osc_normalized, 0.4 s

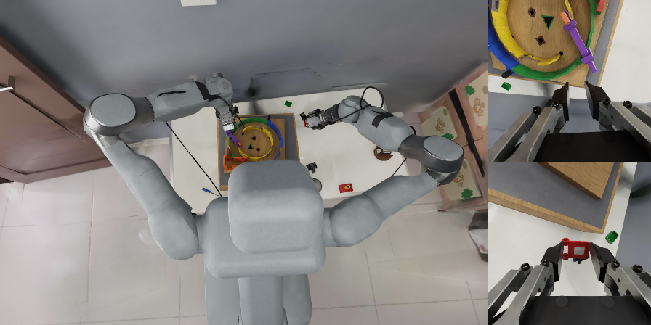R 521 -274 145, 31 33 -89, 88 26 40, 36. L 493 85 260, 18 -10 -98, -16 98 -12, 20. Camera -43 50 1316, 31 -1 -95, -5 -100 0

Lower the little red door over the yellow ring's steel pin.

[-0.029, 0.313, 0.150, 0.245, 0.008, -0.102, 1.00, -0.007, -0.044, 0.114, -0.022, -0.061, -0.145, 0.60]
